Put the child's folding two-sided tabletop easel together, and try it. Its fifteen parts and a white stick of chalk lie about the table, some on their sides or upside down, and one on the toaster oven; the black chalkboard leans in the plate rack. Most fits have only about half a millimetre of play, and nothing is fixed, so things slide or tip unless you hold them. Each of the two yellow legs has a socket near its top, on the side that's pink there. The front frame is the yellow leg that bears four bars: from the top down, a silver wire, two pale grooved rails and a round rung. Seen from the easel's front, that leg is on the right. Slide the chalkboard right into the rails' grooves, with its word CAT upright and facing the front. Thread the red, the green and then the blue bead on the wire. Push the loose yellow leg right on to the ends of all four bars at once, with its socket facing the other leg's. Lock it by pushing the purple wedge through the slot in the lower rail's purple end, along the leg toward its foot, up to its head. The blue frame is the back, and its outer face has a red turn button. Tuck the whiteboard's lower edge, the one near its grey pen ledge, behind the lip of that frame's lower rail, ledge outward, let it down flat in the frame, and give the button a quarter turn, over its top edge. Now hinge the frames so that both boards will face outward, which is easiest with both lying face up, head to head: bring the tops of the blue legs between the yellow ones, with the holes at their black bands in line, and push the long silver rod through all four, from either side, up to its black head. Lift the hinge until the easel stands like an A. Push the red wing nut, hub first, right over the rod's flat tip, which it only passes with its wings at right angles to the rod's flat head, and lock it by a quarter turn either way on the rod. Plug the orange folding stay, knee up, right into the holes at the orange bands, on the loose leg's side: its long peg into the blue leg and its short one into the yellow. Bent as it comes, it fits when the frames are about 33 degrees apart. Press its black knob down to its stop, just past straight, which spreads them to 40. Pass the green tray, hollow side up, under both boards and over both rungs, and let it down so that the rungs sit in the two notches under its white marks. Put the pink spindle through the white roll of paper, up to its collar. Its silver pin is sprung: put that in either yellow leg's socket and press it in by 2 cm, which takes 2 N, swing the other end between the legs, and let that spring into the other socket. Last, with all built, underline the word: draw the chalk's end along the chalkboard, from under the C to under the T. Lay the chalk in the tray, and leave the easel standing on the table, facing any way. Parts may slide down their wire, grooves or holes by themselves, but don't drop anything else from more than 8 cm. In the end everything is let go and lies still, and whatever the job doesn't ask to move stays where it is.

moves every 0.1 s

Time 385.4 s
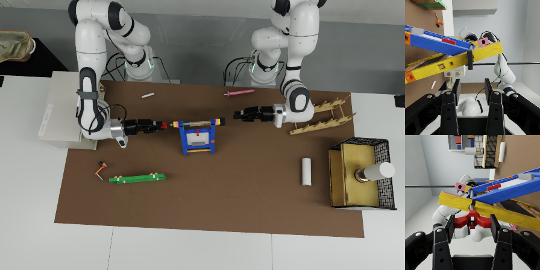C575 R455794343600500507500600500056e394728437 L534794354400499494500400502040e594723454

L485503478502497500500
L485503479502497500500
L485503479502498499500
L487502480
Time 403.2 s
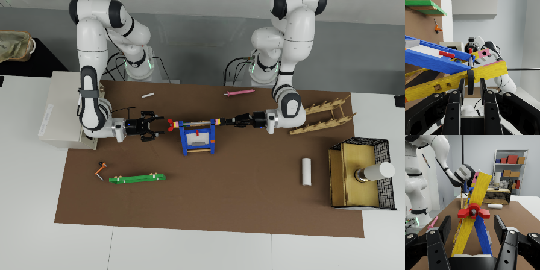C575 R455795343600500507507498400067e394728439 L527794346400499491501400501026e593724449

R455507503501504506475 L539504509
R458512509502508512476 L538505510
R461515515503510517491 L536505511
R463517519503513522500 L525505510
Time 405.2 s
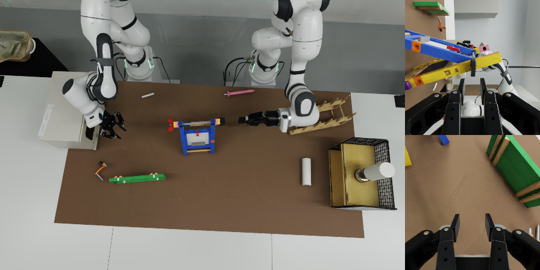C575 R399824339540586468452489413043e401721466 L540795349400500493500400500026e595724449

R475521482503509515500
R475521476502509515500
R473521471502510517500
R476518475502509514500
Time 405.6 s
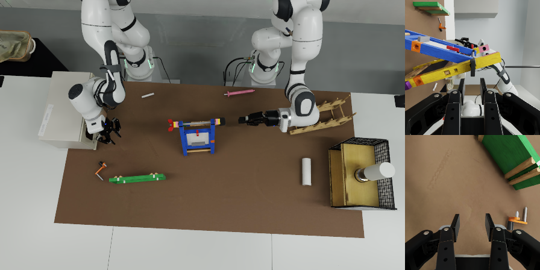C575 R391829333521592468447483417043e400722460 L540795349400500493500400500026e595724449

R477519471502509515500
R474519468502510516500
R478517470501508514500
R479518468501508512500
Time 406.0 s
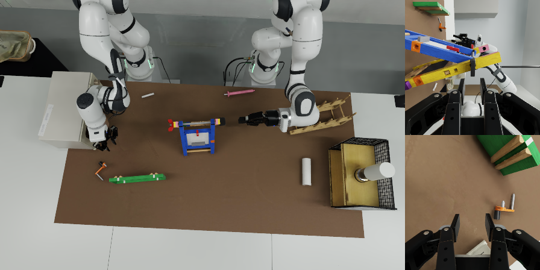C575 R384833326504595469443476421043e397723452 L540795349400500493500400500026e595724449

R481517469501508511500
R481515470501508511500
R484514473501506509500
R487512478501505507500
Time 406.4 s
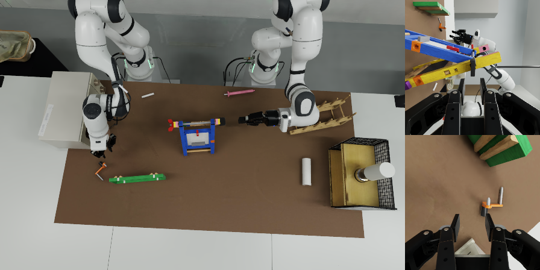C575 R378837318489595470441470425043e394726443 L540795349400500493500400500026e595724449

R491511482501504506500
R493509486502504505500
R495507489502503504500
R496506491502503504500
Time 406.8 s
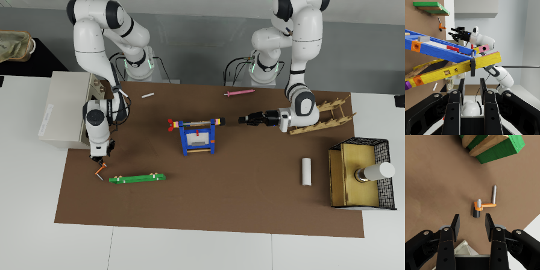C575 R375839313482594471440466427043e392728438 L540795349400500493500400500026e595724449

R496506492502503504500
R497506493502502504500
R497506494502502504500
R499506496501502502500
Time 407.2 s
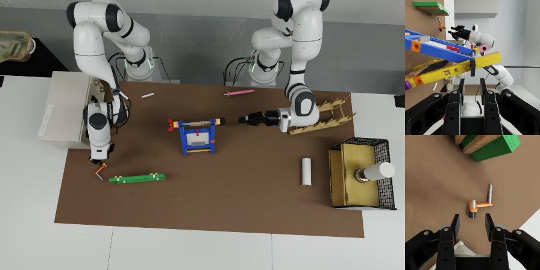C575 R374840310478593472440464429043e392730435 L540795349400500493500400500026e595724449

R500505498
R501504500
R501503501
R501502502
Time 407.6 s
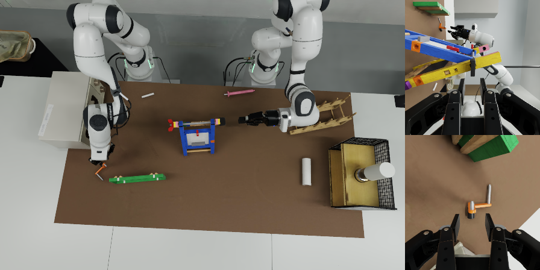C575 R373840310478593472439464429043e392730434 L540795349400500493500400500026e595724449

R501502502
R501502502
hold
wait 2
R498509498
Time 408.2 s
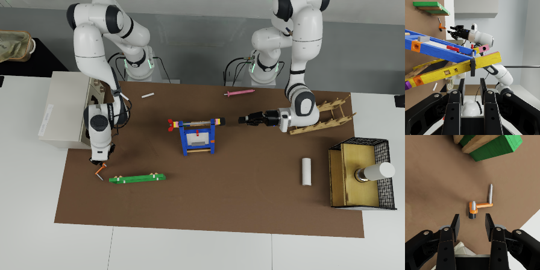C575 R374841310477593473439465429043e392730433 L540795349400500493500400500026e595724449

R496516496
R495521494
R496520492
R497517490
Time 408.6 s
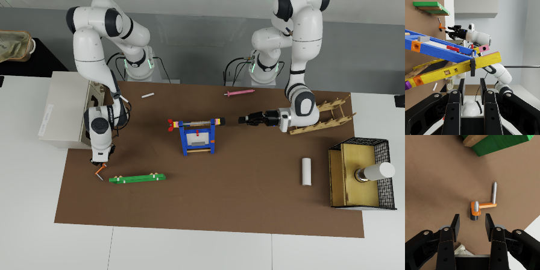C575 R372846310476594475439465429043e391732431 L540795349400500493500400500026e595724449

R498513490
R499511490
R499509491
R499509491
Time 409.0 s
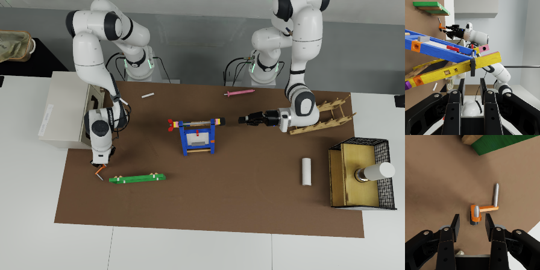C575 R371850309476594475439466429043e390734428 L540795349400500493500400500026e595724449

R499508492
R500506492
R501504493
R501501494
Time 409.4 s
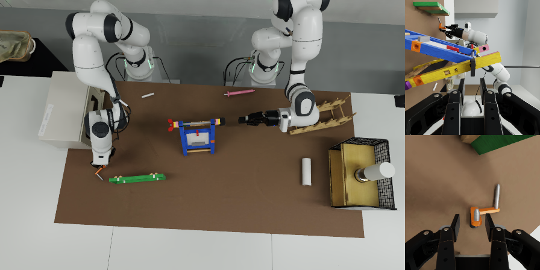C575 R371852308476594475439466429043e389735427 L540795349400500493500400500026e595724449

R501500495
R501499495
R501499495
R501500497
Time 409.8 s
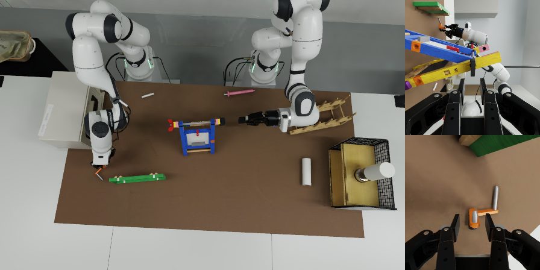C575 R371852307477594473439465429043e389735426 L540795349400500493500400500026e595724449

R501501498499499500460
R501501500500500500460
R500501500500500500460
R500500501500500500474
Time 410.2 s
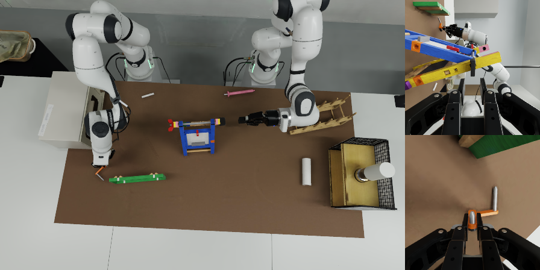C575 R371852307477593473439465429015e389735426 L540795349400500493500400500026e595724449

R500500501500500500485
R500500501500500500485
R500500501500500500485
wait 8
R500487501 L513496499507497501509
R500474500 L527491498513494502509
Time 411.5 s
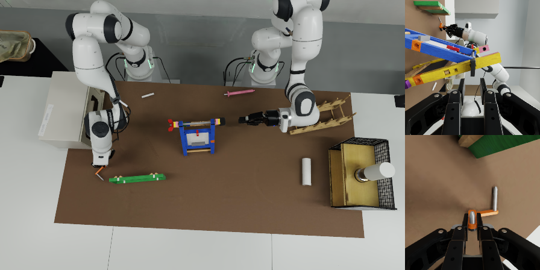C575 R371852307477593473439464429015e389735427 L541795349400500492500400497030e595724450

R501460501 L534488496519491502509
R502449502501501499490 L535485495521489503500
R504444504502502497490 L526487496520489503500
R506443506502503496490 L517490495518490503500
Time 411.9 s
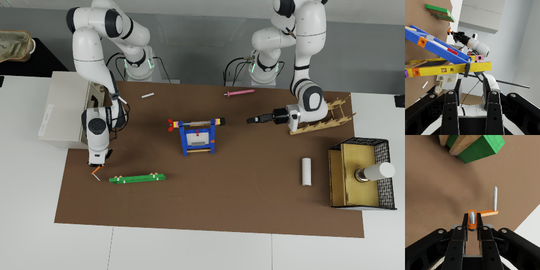C575 R371839305477593471437463432015e391732431 L550791347402501482503403477035e596723455

R507444506502503495490 L510492494517491503500
R505460507502502496490 L507494496512493502500
R508462506502502495490 L505495494511493502500
R511461506502503494490 L504495492512493502500
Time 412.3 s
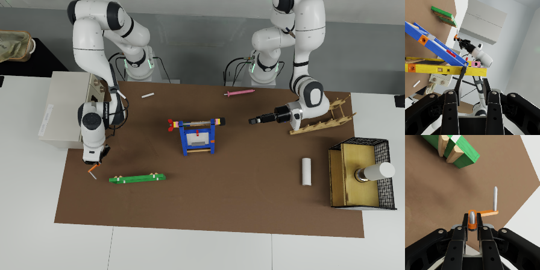C575 R373826306478593471432464436015e393728437 L552790345403503475507407463035e595723459

R513456505502504493490 L504495491514492503500
R511463505502503494490 L502496493510494502500
R516462506502503493490 L500496493511494502500
R521462506502505492490 L498496492512493502500
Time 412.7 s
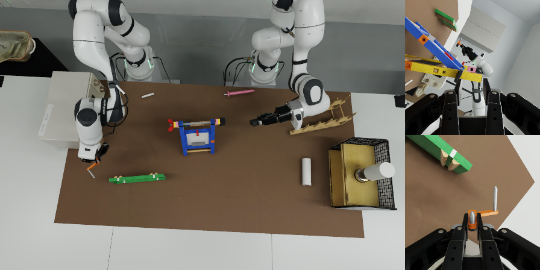C575 R376815306481594471427467440015e394727441 L553789343405504470511413452035e594723462

R526459506502506490490 L497496490514492502500
R522467505502505492490 L497497493510494502500
R528469505501507491490 L497496493510494502500
R534471505501510489490 L498497491512493502500
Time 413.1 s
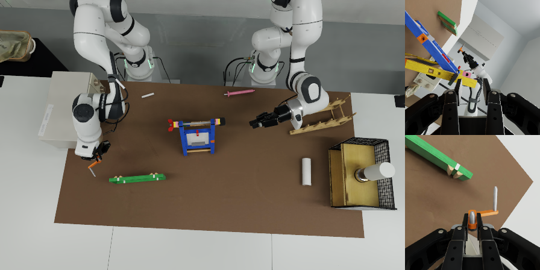C575 R381805306486595471421471446015e396726443 L553788341407507464516420443035e593723465

R541469505501511488490 L498497490514492502500
R534475505502508490490 L497497492510494502500
R538477505502509490490 L498496493510494502500
R542481506502510488490 L499496492512494502500
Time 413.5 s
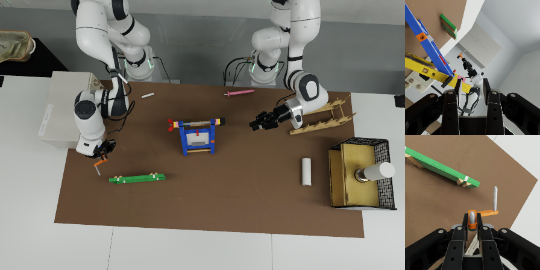C575 R391798306491595471413478455015e397725445 L553787338409510460521428434035e592723467

R549481505502512487490 L499496491514493502500
R539485505502508490490 L499497493510494502500
R540487506502509490490 L499496492510494502500
R544489506503510489490 L500496492511494502500
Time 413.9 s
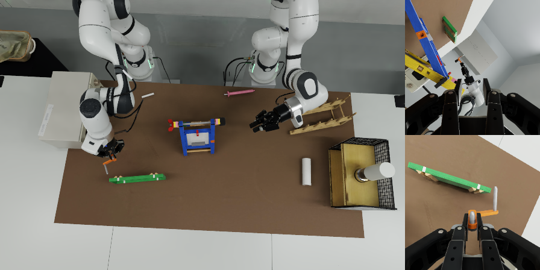C575 R402795306496596471407486465015e399725445 L553787336412514456527437427035e591723470

R550490507503511487490 L501496491513493502500
R542491506503508489490 L500496492510494501500
R543492506503508489490 L501495491510494501500
R545494506503510489490 L502495491512494502500
